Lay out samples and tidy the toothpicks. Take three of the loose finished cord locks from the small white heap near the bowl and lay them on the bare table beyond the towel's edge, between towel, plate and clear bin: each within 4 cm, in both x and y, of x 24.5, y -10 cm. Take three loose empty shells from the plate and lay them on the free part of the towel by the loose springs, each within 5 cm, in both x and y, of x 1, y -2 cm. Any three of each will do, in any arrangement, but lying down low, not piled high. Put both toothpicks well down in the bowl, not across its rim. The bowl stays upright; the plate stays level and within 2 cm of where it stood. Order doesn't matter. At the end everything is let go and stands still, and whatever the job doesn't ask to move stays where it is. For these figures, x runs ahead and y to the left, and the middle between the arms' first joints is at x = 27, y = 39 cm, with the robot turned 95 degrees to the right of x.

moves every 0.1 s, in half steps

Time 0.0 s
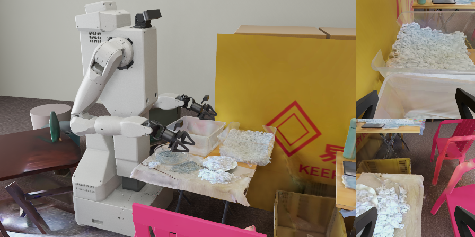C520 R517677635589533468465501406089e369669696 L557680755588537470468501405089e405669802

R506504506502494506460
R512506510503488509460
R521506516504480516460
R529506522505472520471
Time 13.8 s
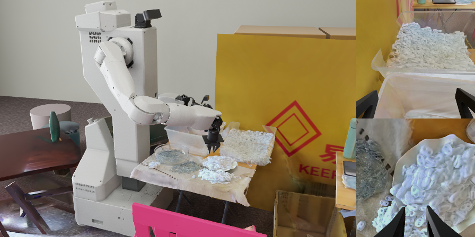C520 R544703673495597526598499522024e459621601 L557680755588537470468501405089e405669802

R505522513
R504516505
R504518499
R502520499
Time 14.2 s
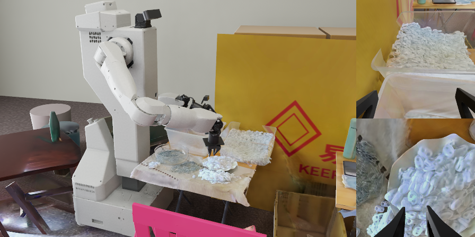C520 R544707674495597526598499522024e460623602 L557680755588537470468501405089e405669802

R498518501
R499516503
R500508500
R502510499
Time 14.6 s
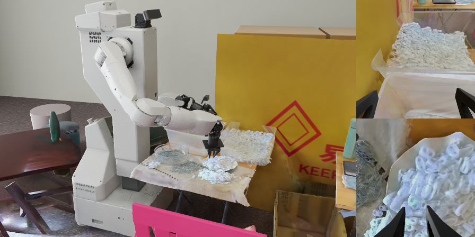C520 R544710674495597526598499522024e460625603 L557680755588537470468501405089e405669802

R500512500
R500510500
R498504501e495512504
Re495510504
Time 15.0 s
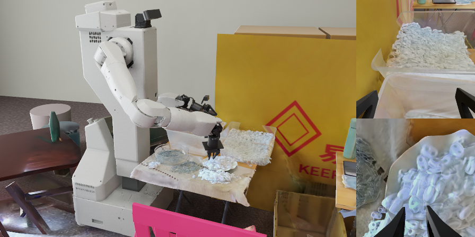C520 R544712674495597525597500522024e460626604 L557680755588537470468501405089e405669802

R496504501
hold
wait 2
R500502500
R503506501
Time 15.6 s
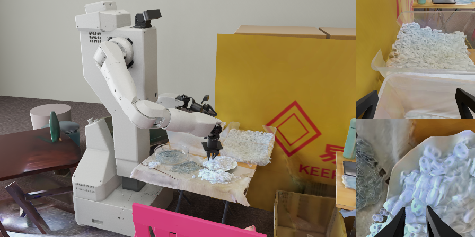C520 R543713674494597525598500522024e460627604 L557680755588537470468501405089e405669802

R503510501
R503514501
R501516502
R498510501
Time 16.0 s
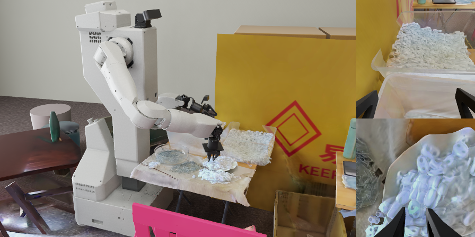C520 R544715674494597525598500522024e460628605 L557680755588537470468501405089e405669802

R498504501
hold
hold
R499504498500502500495
R497506499500502500495
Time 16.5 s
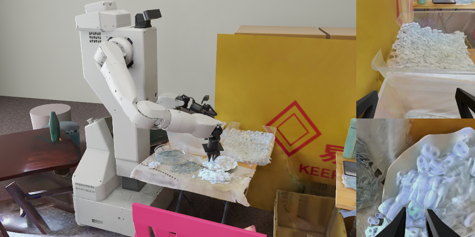C520 R544715675494597525598500522021e460628605 L557680755588537470468501405089e405669802

R496504499500500500492
R497502499500500500492
R501496497500500500493
R502492499500500500495
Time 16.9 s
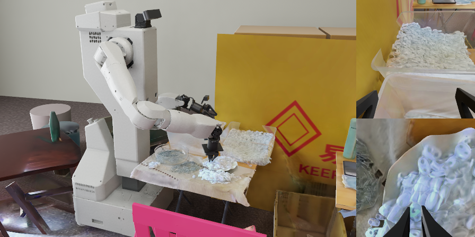C520 R543716675494596526598500522013e460628605 L557680755588537470468501405089e405669802

R502478499500500500495
R499466498500500500495
R501466496498502501506
R506468494
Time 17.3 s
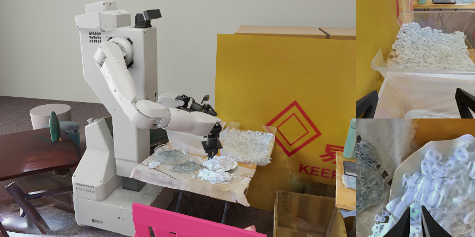C520 R543712675494597525597501522012e460627604 L557680755588537470468501405089e405669802

R505480496
R501492497
R499498496
R499498496
R499498496
hold
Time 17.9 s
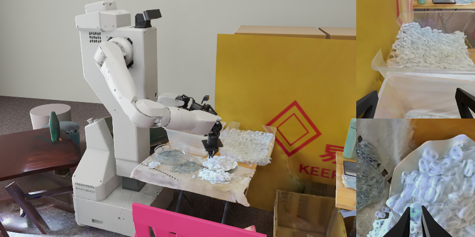C520 R543710675494597525598500522012e460626604 L557680755588537470468501405089e405669802

hold
hold
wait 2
R484498485500496500500
R468500469500492500500
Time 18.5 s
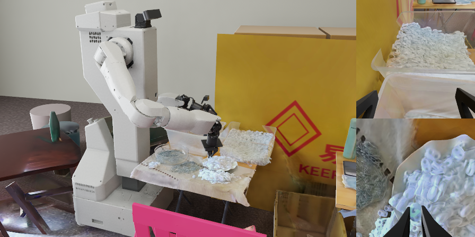C520 R541709674494596526597500523013e458625602 L557680755588537470468501405089e405669802

R455502450500488500500
R449502440500488500500
R446504439498488501500
R444504444498488501500
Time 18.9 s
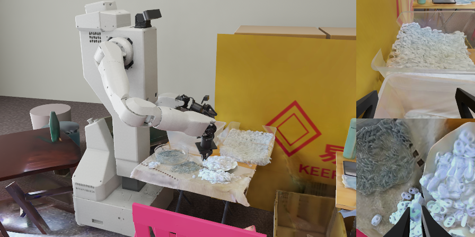C520 R532709663492596525595500531013e449621595 L557680755588537470468501405089e405669802

R444502446500486500500
R445502447500486500500
R446510443498488501500e441492477
R446514443498488501500e441496479
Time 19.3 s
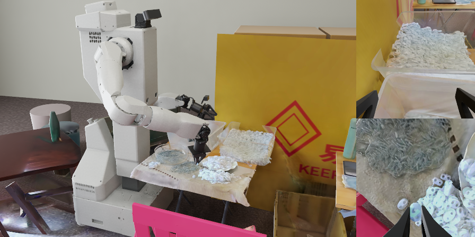C520 R523708653490597524592500540013e440618590 L557680755588537470468501405089e405669802

R440520451500488500500
R462514471500494500500
R474526480500496500500
R483536487
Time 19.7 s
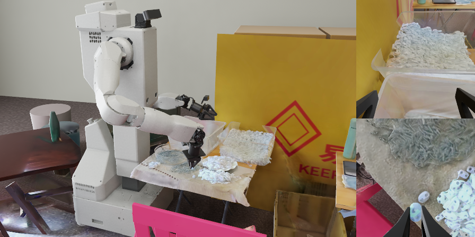C520 R516711646490597523590499544012e433617588 L557680755588537470468501405089e405669802

R481540488501496502500
R481532490
R490526497
R496524499
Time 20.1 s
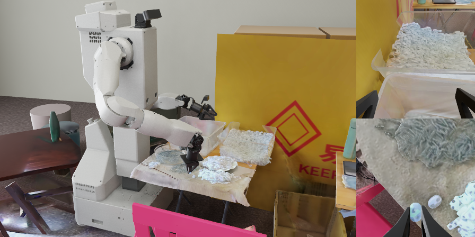C520 R514716644488597523590500545012e432618588 L557680755588537470468501405089e405669802

R498524501
R496524501e494518508
R495522504e494518508
R490520508
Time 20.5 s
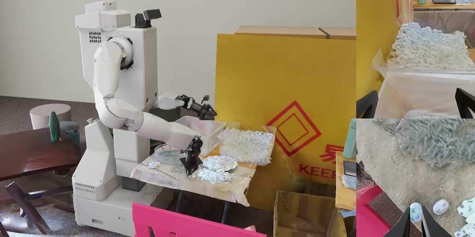C520 R512721644487596523589501545012e431620589 L557680755588537470468501405089e405669802

R495514504
R499516503
R501514502
R501508504
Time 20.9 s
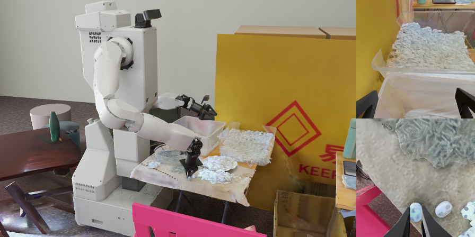C520 R513722643488596523590501545013e431621589 L557680755588537470468501405089e405669802

R501504504
R501504504
R501504504
R499502503
hold
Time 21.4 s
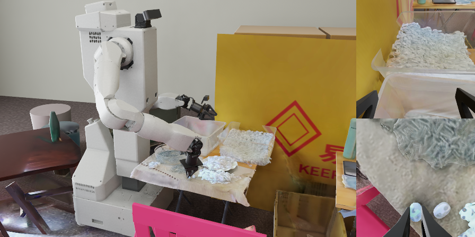C520 R513722644488596523589500545013e431621590 L557680755588537470468501405089e405669802

hold
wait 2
R500498500500498500514
R500496500500498500513
R505474502500498500508
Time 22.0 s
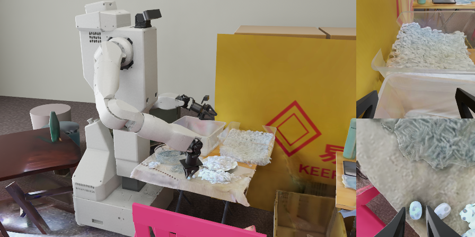C520 R512722644487596523589500546024e432621590 L557680755588537470468501405089e405669802

R510452505
R529426517499492498500
R554406521499488498500
R571422532501486496500
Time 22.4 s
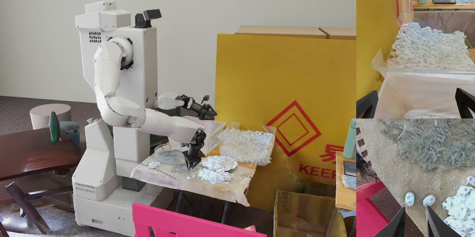C520 R517710647485597521586502552024e435618589 L557680755588537470468501405089e405669802

R575448543502486495500
R566468547502484499500
R536484530501490502500e537516521
R540490528500492500500e538518524
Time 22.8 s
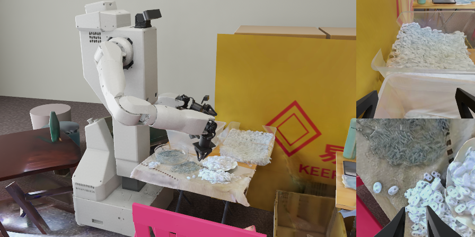C520 R529703654485597521581500559024e446619593 L557680755588537470468501405089e405669802

R546498533501488502500
R563494539500486500500
R548488538501490497500
R548486534499492498500
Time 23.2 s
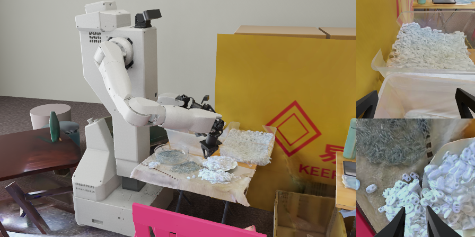C520 R538703661483596521576500565024e456622599 L557680755588537470468501405089e405669802

R555490529498494501500
R565490534498494501500
R547488536502494499500
R535504532
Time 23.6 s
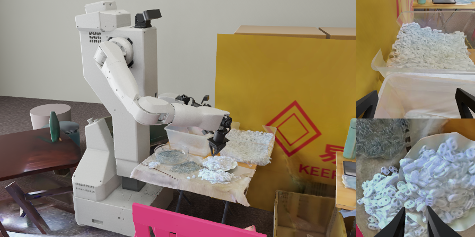C520 R548702666482597519574500568024e465623605 L557680755588537470468501405089e405669802

R529520517
R530522513
R520514514
R508516512
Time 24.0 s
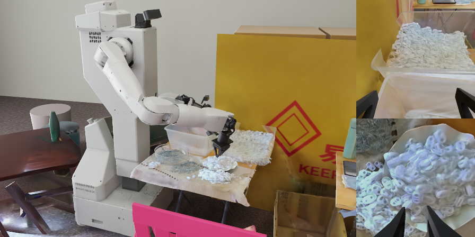C520 R553704668483597520574500567024e469625609 L557680755588537470468501405089e405669802

R501520504
R498522501
R498520501
R498518501
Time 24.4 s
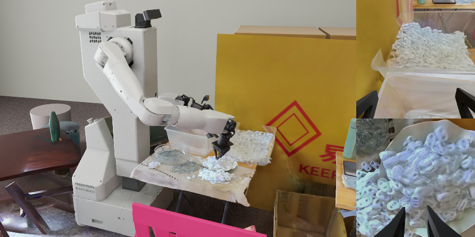C520 R553708668483597520574500567024e469626610 L557680755588537470468501405089e405669802

R499510504
R499512503
R501514502
R498512501
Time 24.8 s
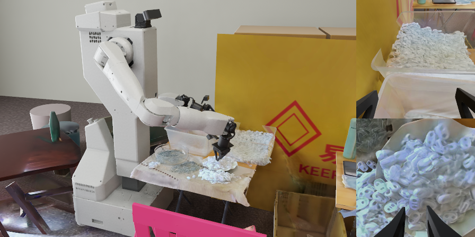C520 R553710668483597520574499567024e469627611 L557680755588537470468501405089e405669802

R497508503
R499504503
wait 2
R499506503
R497510503
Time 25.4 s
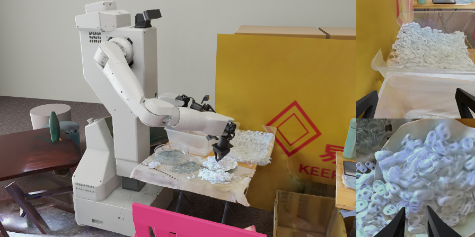C520 R553711668483597520574499567024e469627611 L557680755588537470468501405089e405669802

R497514503
R496516501
R498514501
R499508503
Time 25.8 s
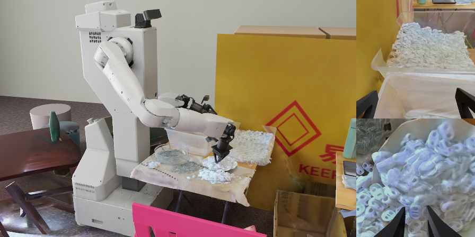C520 R553714668483597520574500567024e469628612 L557680755588537470468501405089e405669802

hold
hold
hold
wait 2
R500500500500500500495
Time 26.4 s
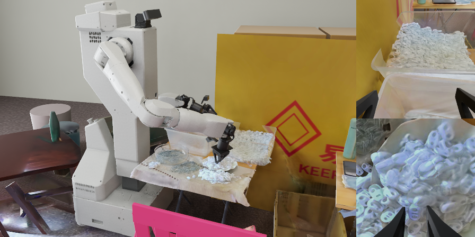C520 R553714669483597520574500567023e469628612 L557680755588537470468501405089e405669802

R500500500500500500495
R499500498500500500492
R500500500500500500492
R500500500500500500493
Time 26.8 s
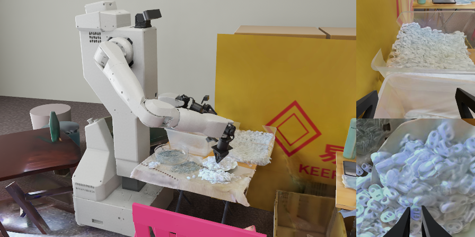C520 R553714669483597520574500567011e469628612 L557680755588537470468501405089e405669802

R500500500500500500495
hold
hold
hold
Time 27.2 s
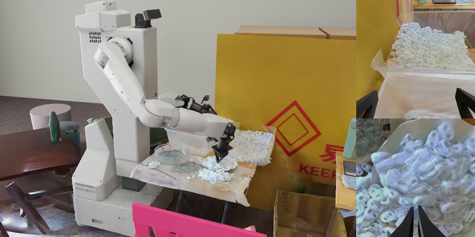C520 R553714669483597520574500567005e469628612 L557680755588537470468501405089e405669802

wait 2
R500496500
R500492500
R501478497
R502464499
R499464498
R502468493
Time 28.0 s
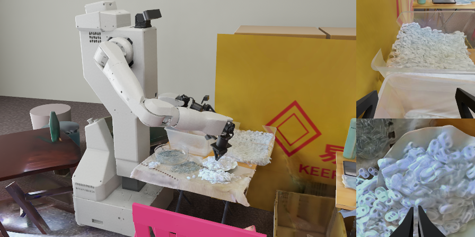C520 R551710670482596519573500568005e469627611 L557680755588537470468501405089e405669802

R502482493
R502490495
R501494497
R501494497
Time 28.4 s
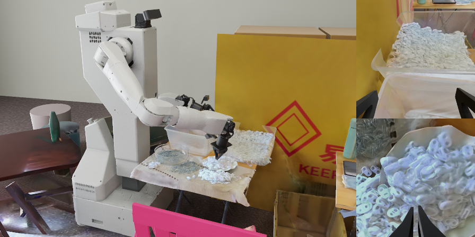C520 R551709669482596519573500568005e469627610 L557680755588537470468501405089e405669802

R501494497
R501496497
R503496497
R502498499
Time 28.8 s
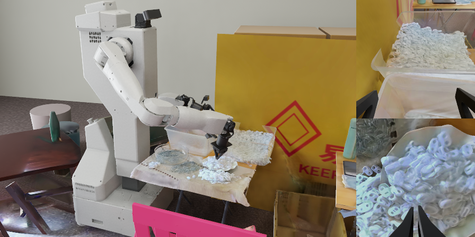C520 R551709669482596519574500568005e469626610 L557680755588537470468501405089e405669802

hold
hold
hold
R506504498500500500520
R513508495500500500520
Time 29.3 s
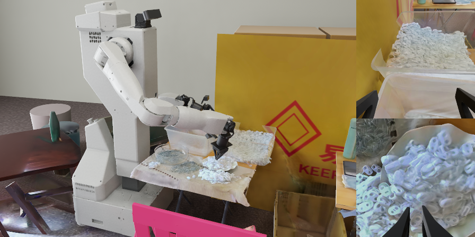C520 R552709668482596519574501567018e469626610 L557680755588537470468501405089e405669802

R518510496500500500511
R518508502
R515506505
R511506502
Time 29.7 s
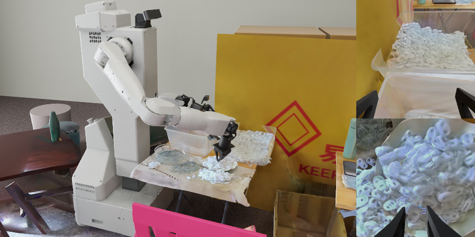C520 R555710667481596519574501567024e471627612 L557680755588537470468501405089e405669802

R511506500
R513506500
R510506503
R508504504
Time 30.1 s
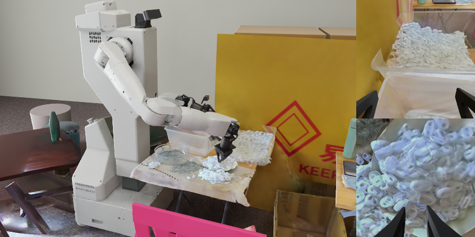C520 R556711666481596519574501567024e472627613 L557680755588537470468501405089e405669802

R506504504499500498500
R505502502
R503502503
R501502504
R501502504
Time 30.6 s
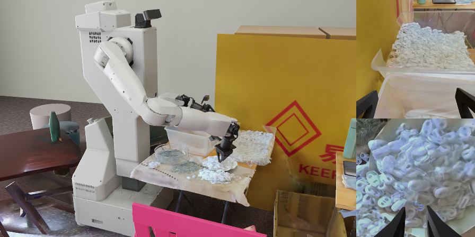C520 R557711667482596519574501567024e472627614 L557680755588537470468501405089e405669802

hold
hold
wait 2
R499510504500496500500
R496516508500492500500
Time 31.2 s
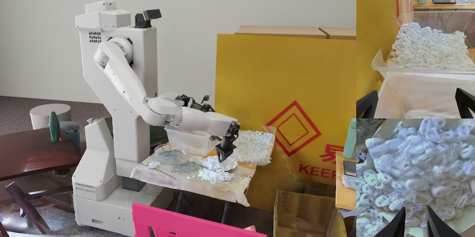C520 R558712667483597519574500567024e472627614 L557680755588537470468501405089e405669802

R496514508500494500500
R496514506
R496518501
R497520499
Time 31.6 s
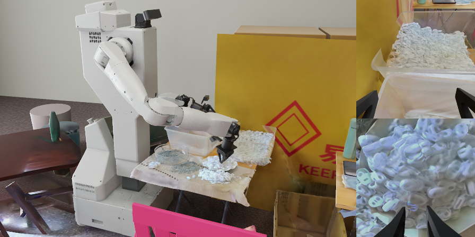C520 R559713668484597518573499568024e473628615 L557680755588537470468501405089e405669802

R494522500
R492520503
R494514502
R496508501
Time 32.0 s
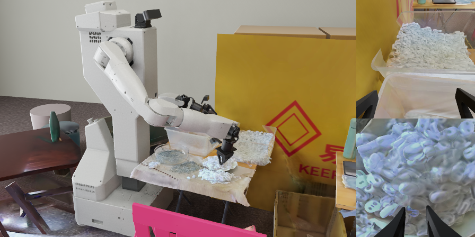C520 R558716668483597518573500568024e473629616 L557680755588537470468501405089e405669802

R496504501
R496504499
R496504499
R496504499
R496504499
R496504501
R497502499
R498502501
R498502501
R498502501
hold
R498490501501500502505
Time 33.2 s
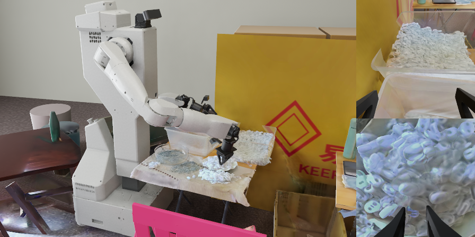C520 R558716668483597519573499569025e473629616 L557680755588537470468501405089e405669802

R497480499501500502505
R501480497498512501500
R508482497498526501500
R509486495497534503500
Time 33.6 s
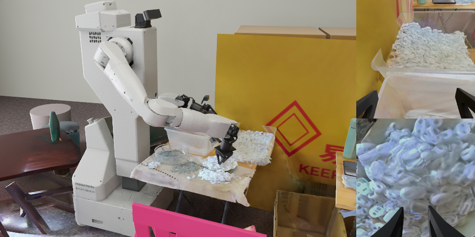C520 R557715668483597519580502561028e472629615 L557680755588537470468501405089e405669802

R506488494497536503500
R507488495497538503500
R508486497497538503500
R508488497497538503500
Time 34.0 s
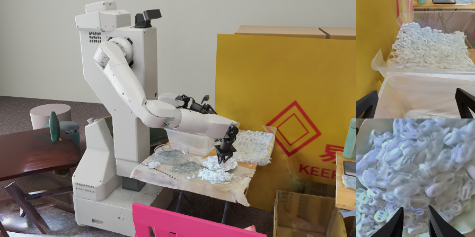C520 R558714668485597520593506537028e470630615 L557680755588537470468501405089e405669802

R506486498499538504500
R506488498499538504500
R507490495498538505500
R508490497499538504500
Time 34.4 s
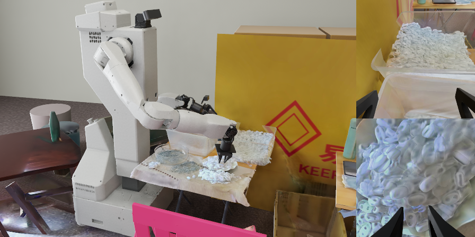C520 R558714668487597522599511510028e468632615 L557680755588537470468501405089e405669802

R508488499501538504500e484518504
R506490498499538504500e484518502
R501496497499538504500
R501494497501536504500
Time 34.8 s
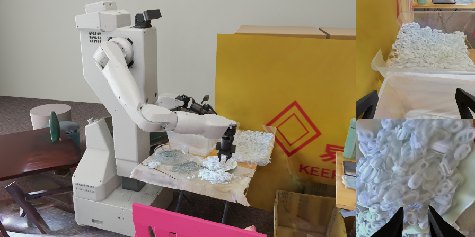C520 R559713668491596525598514483028e466635615 L557680755588537470468501405089e405669802

R500494500502538506500
R505492496502538506500
R508492497501538504500
R504494501501538504500
